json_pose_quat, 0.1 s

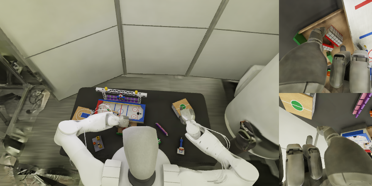R 466 -282 217, 50 -5 -86, -86 8 -50, 21, tips -48 -75 196, -44 -102 195, -28 -73 99, -8 -77 94, 10 -84 84. L 418 152 38, 33 9 -94, 29 -96 0, 57, tips -57 60 197, -54 127 196, -28 77 99, -7 79 94, 11 85 83. Camera -85 15 1320, 54 2 -84, 7 -100 2
{"right": {"position": [0.466, -0.282, 0.217], "rotation": [0.173, -0.649, 0.715, -0.194], "gripper": 0.021, "thumb": [-0.048, -0.075, 0.196], "index": [-0.044, -0.102, 0.195], "middle": [-0.028, -0.073, 0.099], "ring": [-0.008, -0.077, 0.094], "little": [0.010, -0.084, 0.084]}, "left": {"position": [0.418, 0.152, 0.038], "rotation": [0.023, -0.974, -0.145, -0.171], "gripper": 0.057, "thumb": [-0.057, 0.060, 0.197], "index": [-0.054, 0.127, 0.196], "middle": [-0.028, 0.077, 0.099], "ring": [-0.007, 0.079, 0.094], "little": [0.011, 0.085, 0.083]}}

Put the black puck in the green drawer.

{"right": {"gripper": 0.023, "thumb": [-0.048, -0.076, 0.195]}, "left": {"position": [0.415, 0.151, 0.046], "rotation": [0.024, -0.974, -0.145, -0.171], "gripper": 0.059}}
